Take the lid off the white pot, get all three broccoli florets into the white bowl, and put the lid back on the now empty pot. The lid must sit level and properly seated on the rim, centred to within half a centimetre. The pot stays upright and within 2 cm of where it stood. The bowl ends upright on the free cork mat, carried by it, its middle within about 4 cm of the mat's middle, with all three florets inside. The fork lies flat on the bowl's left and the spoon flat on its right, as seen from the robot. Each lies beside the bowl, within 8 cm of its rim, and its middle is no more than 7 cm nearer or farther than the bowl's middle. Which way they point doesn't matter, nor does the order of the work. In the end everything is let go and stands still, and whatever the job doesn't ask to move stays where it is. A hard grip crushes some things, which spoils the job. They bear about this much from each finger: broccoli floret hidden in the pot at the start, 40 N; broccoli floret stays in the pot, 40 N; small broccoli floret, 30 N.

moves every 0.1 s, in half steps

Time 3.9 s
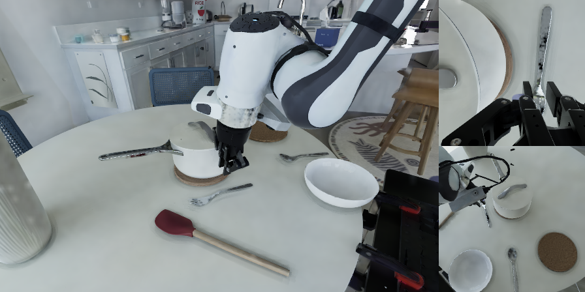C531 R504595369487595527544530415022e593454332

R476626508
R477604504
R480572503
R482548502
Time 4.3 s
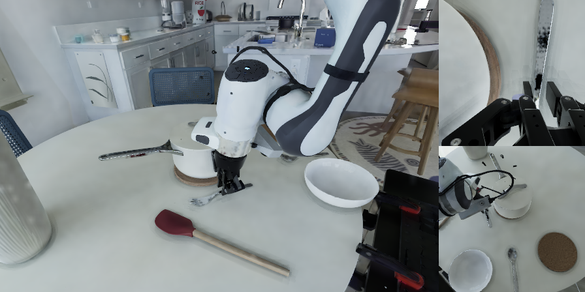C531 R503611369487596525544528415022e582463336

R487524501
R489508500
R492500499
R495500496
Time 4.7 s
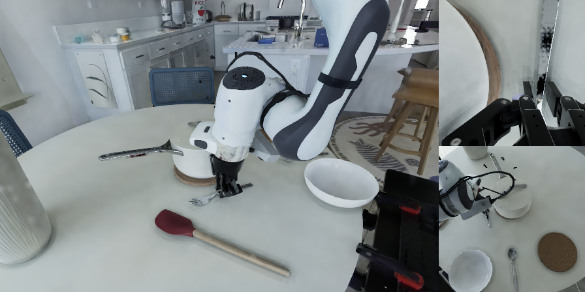C531 R502613370487596526544529415022e580465336

R497500497
R497500497
R497500497
hold
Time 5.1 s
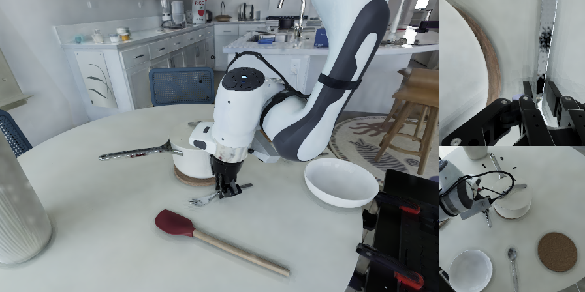C531 R501613370487596526543529414022e579465336

hold
hold
hold
hold
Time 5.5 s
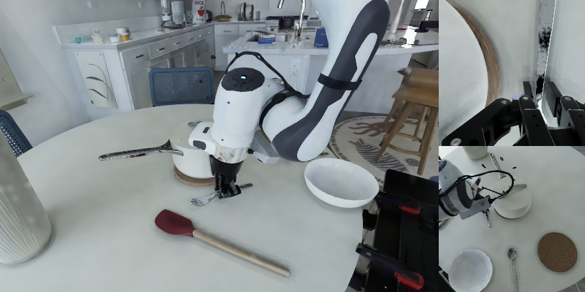C531 R501613369487596526542529414022e579465335

R502500501500500500478
R502500501500500500478
R502500501500500500481
R500500500500500500489
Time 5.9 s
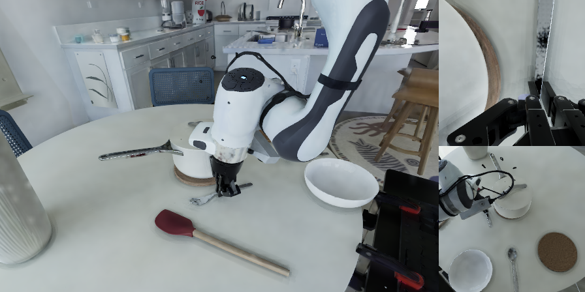C531 R501613370487596527542530414011e579464335

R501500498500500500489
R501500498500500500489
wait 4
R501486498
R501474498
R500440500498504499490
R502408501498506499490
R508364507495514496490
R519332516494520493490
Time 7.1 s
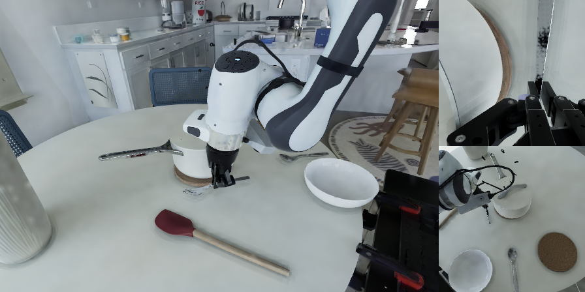C531 R498603371487596526537529412008e584460335

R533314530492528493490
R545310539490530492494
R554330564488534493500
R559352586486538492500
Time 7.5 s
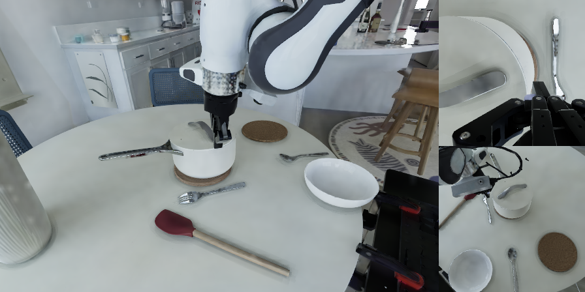C531 R501578379494597525520526405000e597451331

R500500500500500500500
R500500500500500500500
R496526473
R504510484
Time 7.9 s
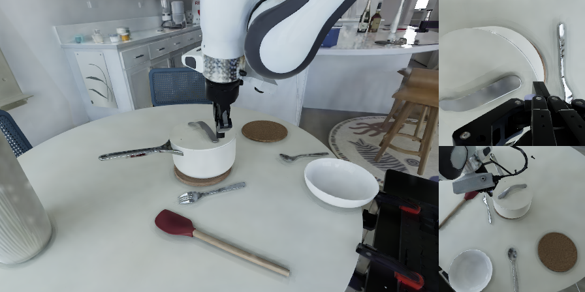C531 R502576381495597525518526405000e599450331

R503496497
R503494497
R503494497
R498496493497508501532
R496496488497516503532
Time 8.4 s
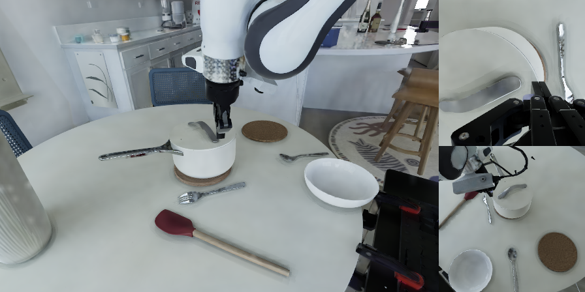C531 R502576381495597525516526405007e599450331

R487500480495536502529
R481504471492552503520
R475508464490572503511
R471514460490586504500
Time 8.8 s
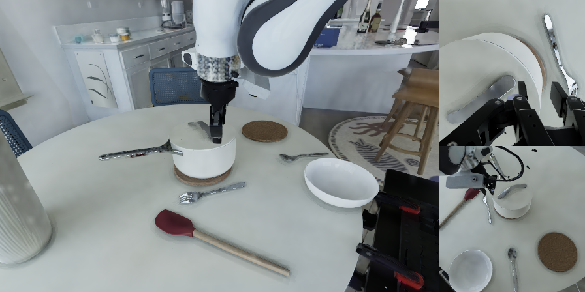C531 R500575379496597524494524403032e598450330

R467518463491596505500
R468520468491602505500
R469520470493604506500
R470518473493606506500
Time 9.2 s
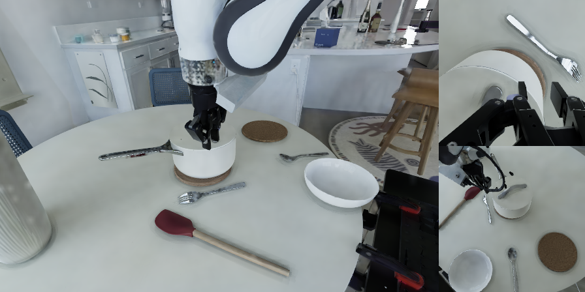C531 R496576373503598519442517420032e593453330

R472518474495606507500
R474518474498606506500
R474518473500606506500
R474516473502608505500
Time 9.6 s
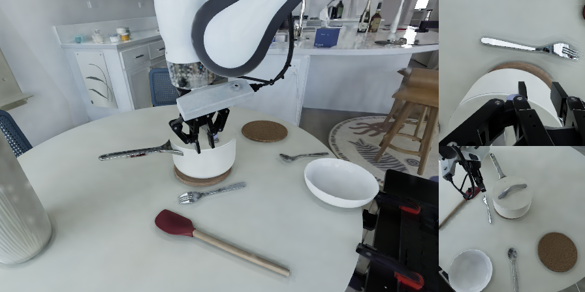C531 R492578370505599516411512456032e589455329

R475516471502608505500
R475516471505606504500
R475516471506606502500
R475518471508606501500
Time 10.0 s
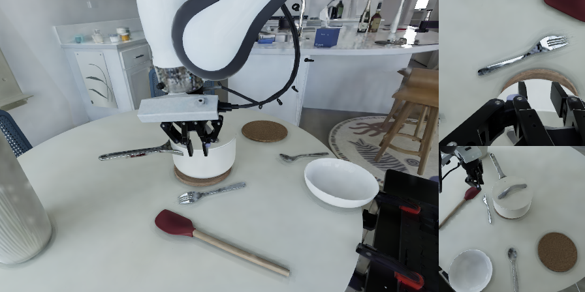C531 R489579366508599514401507509032e585458327

R474518468509606499500
R474518468509606499500
R470518467510604497500
R470518467509602495500
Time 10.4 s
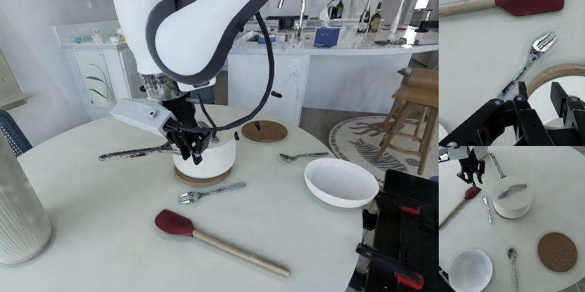C531 R485580361514598512423503564032e580461325

R470518467509590495500
R469518469507578494500
R474516473505558493500
R479514477503544493500
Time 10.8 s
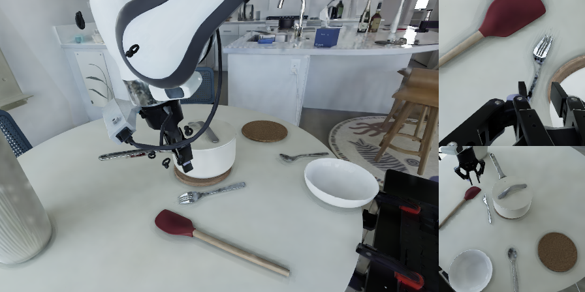C531 R482582357519598510452500588032e575466323

R486512486502526494500
R491508490500514494500
R497506492500506496500
R499506491498504495500
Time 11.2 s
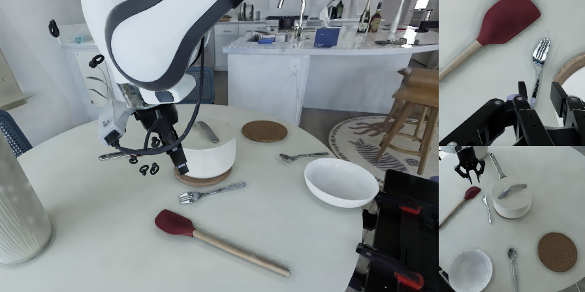C531 R480582357520598510459499591032e573468322

R502504490498502495500
R502506490498502495500
R501506492
R500504496
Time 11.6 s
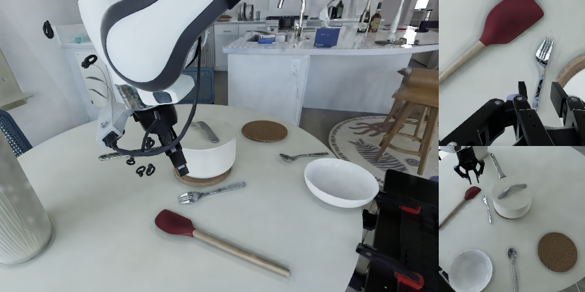C531 R480583356522597509460501592032e572468322

hold
hold
hold
hold
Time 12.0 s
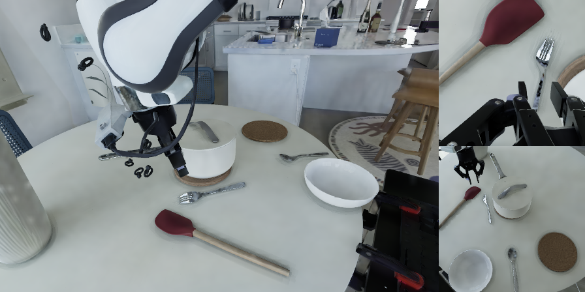C531 R480583356522597509460501592032e571469322

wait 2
R503510503
R503522508
R505550519
R505574530
R504602538
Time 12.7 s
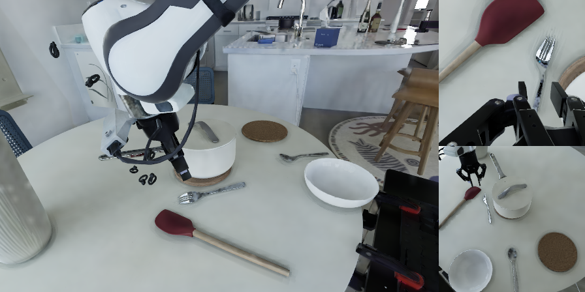C531 R481589358524597509461501592032e569471323

R505620543
R509620536
R511612526
R510586517
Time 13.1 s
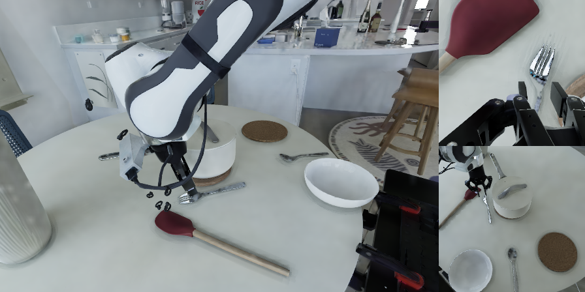C531 R483606363524597509462501592032e564478325

R510564508
R507544505499496504500
R507532503499496504500
R503520503499496504500
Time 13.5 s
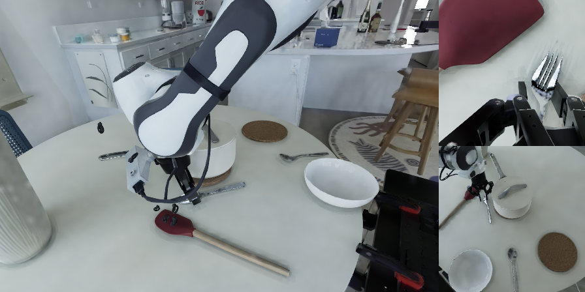C531 R484612364525596509462501592032e562482325

R501512503500496506500
R501508503500496506500
R501506503498496506500
R504506501499496504500
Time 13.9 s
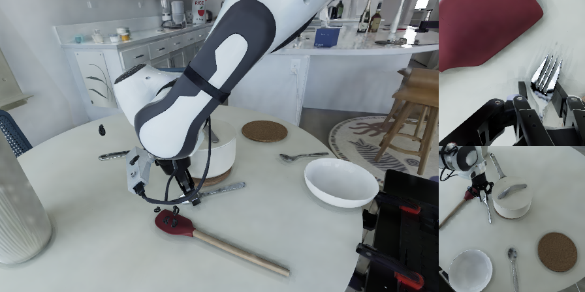C531 R484613364524597509462501592032e562482325

R504506501
R504504501
R504502500
R503498499
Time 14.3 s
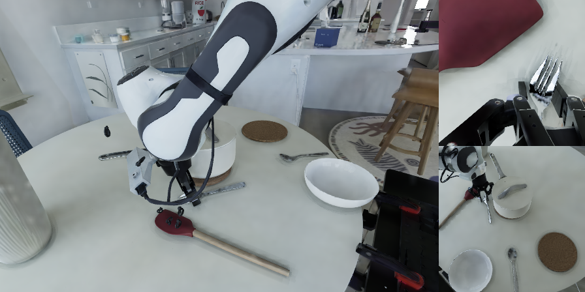C531 R484614364523597509460500592032e562482326

R503498497
R503498497
R503498497
R503498497
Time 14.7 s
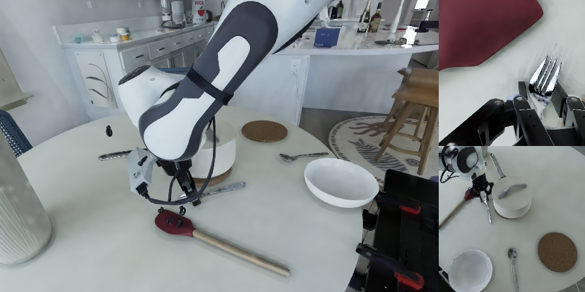C531 R484614364523597509460500592032e562482326

R503498497
R503498497
R501498496
hold
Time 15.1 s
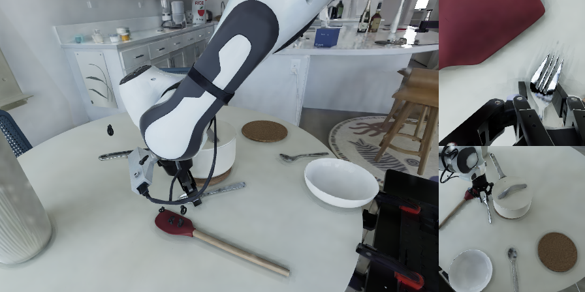C531 R485614364523597509460501592032e563482326

hold
hold
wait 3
R499498502500500500468
R499498502500500500468
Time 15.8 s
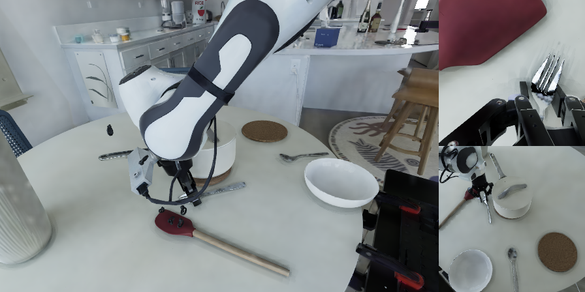C531 R485614364523597509460501592024e563482326

R499498502500500500471
R500500500500500500481
R500500500500500500490
R500500500500500500494
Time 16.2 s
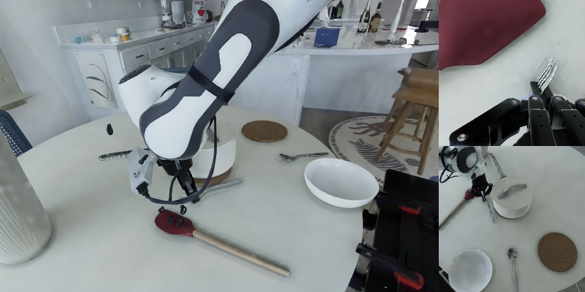C531 R484614364523597509460501592006e563481326

R500500500500500500494
R500500500500500500494
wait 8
R500486500
R500470500
R500434500
R504402500
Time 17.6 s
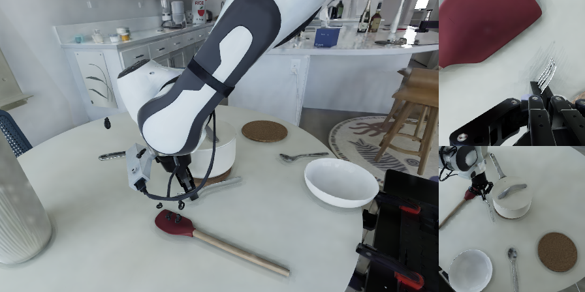C531 R484612364522597509460501592006e563480326

R506364500
R511340500
R517332507504492500494
R523336513508482501494
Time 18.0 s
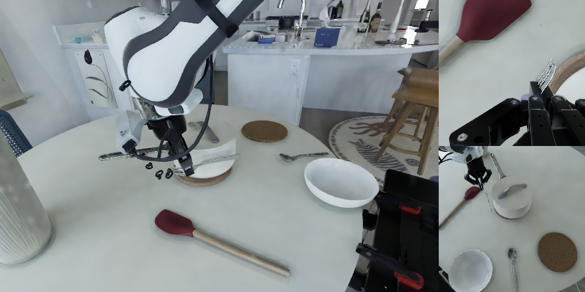C531 R483588364520598508459501591006e571470325

R545366539513464505494
R565392564518448509494
R584430587520434514494
R592456599520424519494
